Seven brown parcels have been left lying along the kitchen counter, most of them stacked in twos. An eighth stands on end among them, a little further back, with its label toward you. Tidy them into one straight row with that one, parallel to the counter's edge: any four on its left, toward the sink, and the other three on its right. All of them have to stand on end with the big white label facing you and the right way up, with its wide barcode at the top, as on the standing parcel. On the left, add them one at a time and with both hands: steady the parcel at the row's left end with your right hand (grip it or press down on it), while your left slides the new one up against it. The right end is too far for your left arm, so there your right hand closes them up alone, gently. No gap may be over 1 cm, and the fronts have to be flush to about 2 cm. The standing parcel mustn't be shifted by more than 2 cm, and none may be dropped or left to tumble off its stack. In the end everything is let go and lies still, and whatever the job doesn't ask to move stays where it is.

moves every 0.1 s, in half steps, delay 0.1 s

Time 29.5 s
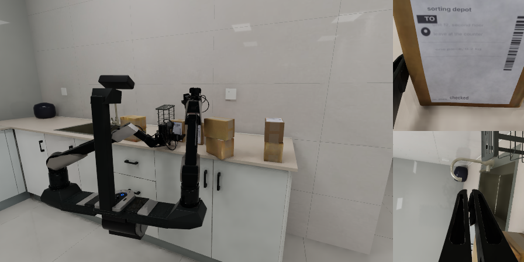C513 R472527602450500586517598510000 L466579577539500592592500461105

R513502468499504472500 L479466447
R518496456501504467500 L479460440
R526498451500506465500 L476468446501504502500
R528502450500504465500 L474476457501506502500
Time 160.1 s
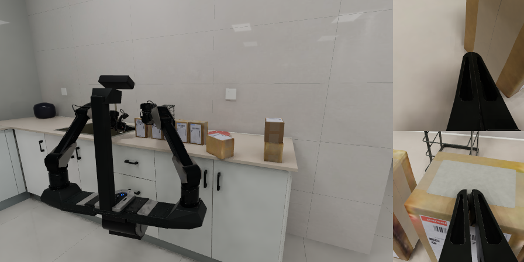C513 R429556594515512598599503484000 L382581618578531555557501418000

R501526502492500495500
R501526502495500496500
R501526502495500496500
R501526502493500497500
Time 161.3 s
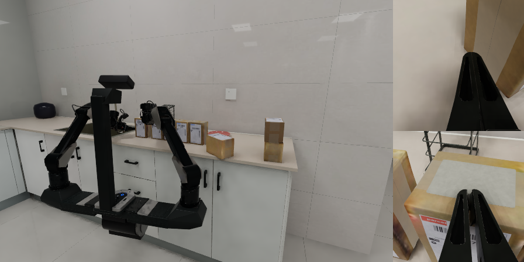C513 R429556594515512598599503484000 L382581618578531555557501418000

R501524502492500495500
R501524502494500494500
R501524502495500496500
R501524502495500496500
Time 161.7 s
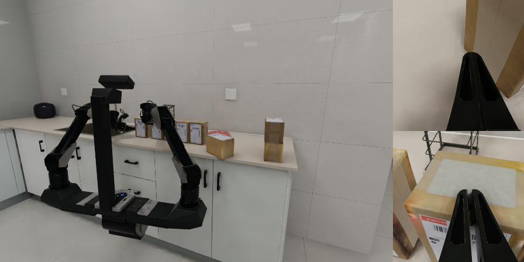C513 R429556594515513598599503484000 L382581618578531555557501418000

R501524502493500497500
R501524502493500497500
R501524502495500496500 L518502503
R501524502495500496500 L534502505
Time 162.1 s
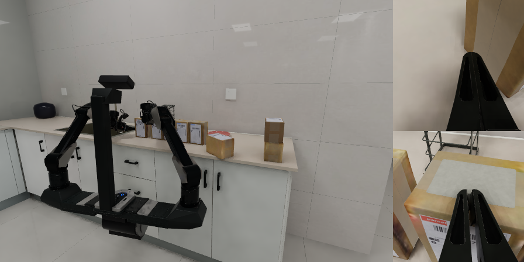C513 R429556594515513598599503484000 L383580618578530555557501418000

R501524502495500496500 L543502497
R501524502493500497500 L540504489
R501524502493500497500 L535502488
R501524502494500494500 L532502487
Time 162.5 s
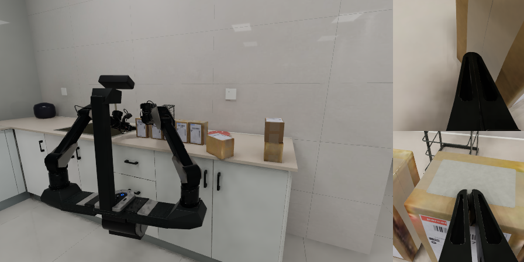C513 R429556594515513598599503484000 L390581617578531554557500418000

R501524502494500494500 L524500490
R501524502495500496500 L513500494
R501526502493500497500 L510500494
R501526502493500497500 L511500495
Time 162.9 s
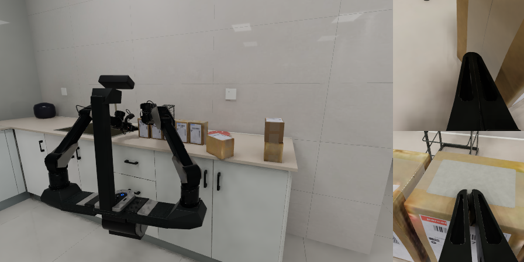C513 R429556594515513598599503484000 L394581615578531554557500418000

R501524502495500496500 L515500493
R501524502495500496500 L516500492
R501524502493500497500 L515500493
R501524502493500497500 L513500494
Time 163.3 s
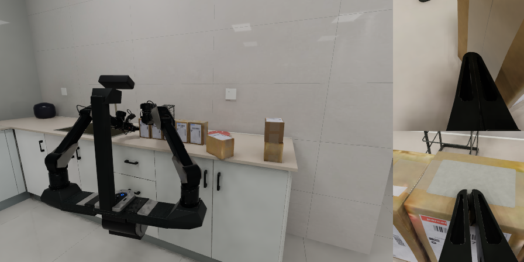C513 R429556594515512598599503484000 L396581615577531555558501418000

R501524502494500494500 L510500494
R501526502494500494500 L509500495
R501524502495500496500 L509498495
R501524502493500497500 L509500495
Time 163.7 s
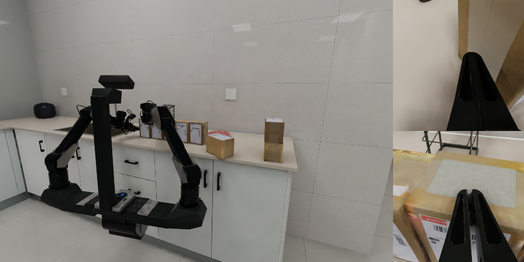C513 R429556594515512598599503484000 L396581615577531555558501419000

R501524502493500497500 L509500495
R501524502495500496500 L509500495
R501524502495500496500 L507500496
R501526502493500497500 L507500496
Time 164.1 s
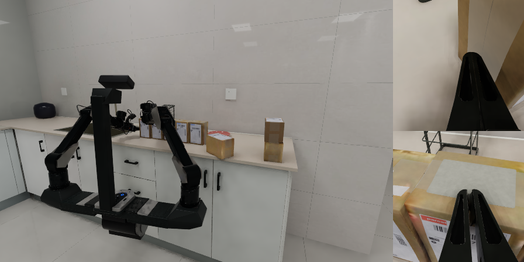C513 R429556594515512598599503484000 L396581615577531555558501419000

R501524502493500497500 L506500494
R501524502494500494500 L504500495
R501524502494500494500 L505500497
R501524502495500496500 L505498497
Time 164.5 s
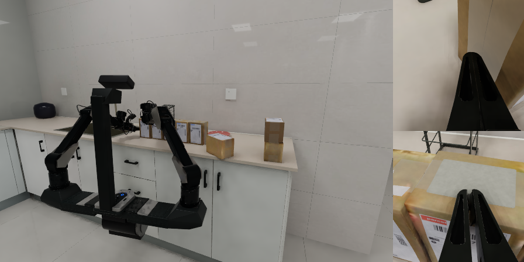C513 R429556594515513598599503484000 L396581615577531555558501419000

R500524500493500497500 L503498498
R501524502493500497500 L503498498
R500524500493498497500 L503498498
R498524501495498496500
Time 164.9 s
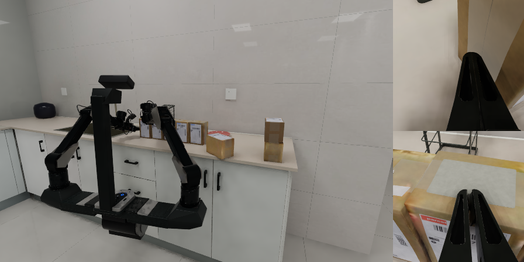C513 R429556594516513598599503484000 L397581615577531555558501418000

R498524501495498496500
R499524503493500497500
R498524501493500497500
R498524501495498496500
